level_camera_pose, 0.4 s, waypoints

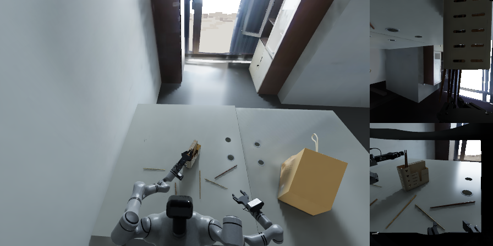R 378 1193 297, -33 55 76, 92 2 39, 62. L 40 1104 592, 61 -7 79, -79 0 61, 12. Camera 1349, 0 78 63, 100 0 0
R595798324467555576592502539062 L510776398561493579421500561012

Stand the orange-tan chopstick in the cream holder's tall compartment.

L503766388561493579421500561021
